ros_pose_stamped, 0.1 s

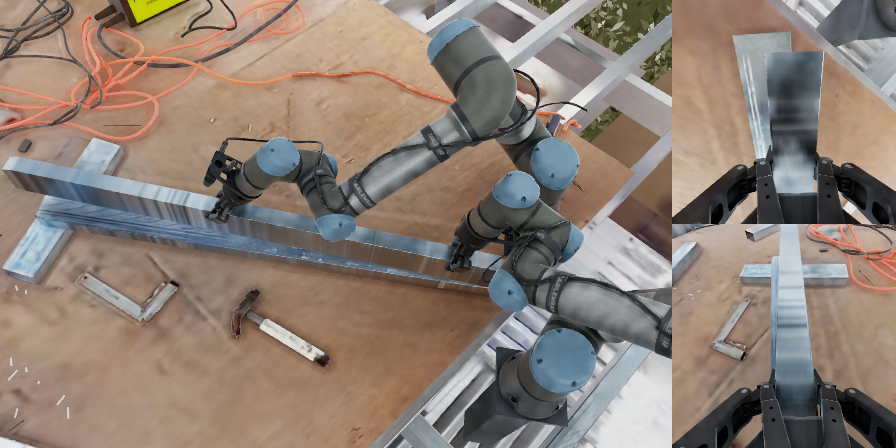R 808 0 175, 63 2 -78, -3 -100 -5, 44. L 222 20 140, 21 5 -98, 3 100 5, 44. Camera 393 636 1287, 9 -50 -86, -99 -17 0
right_pose: {position: {x: 0.8079, y: -0.0004, z: 0.1749}, orientation: {x: -0.943, y: 0.023, z: -0.332, w: 0.017}}
right_gripper: {position: 0.0436}
left_pose: {position: {x: 0.2224, y: 0.0203, z: 0.1405}, orientation: {x: 0.017, y: 0.994, z: 0.026, w: 0.107}}
left_gripper: {position: 0.0436}

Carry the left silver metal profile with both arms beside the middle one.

right_pose: {position: {x: 0.8049, y: -0.0147, z: 0.1751}, orientation: {x: -0.943, y: 0.022, z: -0.333, w: 0.014}}
right_gripper: {position: 0.0029}
left_pose: {position: {x: 0.2211, y: 0.0039, z: 0.1414}, orientation: {x: 0.013, y: 0.994, z: 0.022, w: 0.107}}
left_gripper: {position: 0.0036}
